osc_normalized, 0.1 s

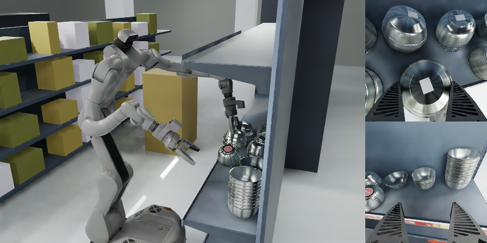R 505 -261 178, 79 17 -59, 14 -99 -9, 119. L 585 380 72, 31 -28 -91, -20 -95 23, 119. Base. Camera 944 -1666 898, -32 88 -34, 94 34 0

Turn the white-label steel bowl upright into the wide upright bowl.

[0.023, 0.054, 0.011, 0.144, 0.020, 0.013, -0.99, 0.016, 0.016, 0.088, -0.031, -0.011, 0.017, -0.68, 0.000, 0.000, 0.000]
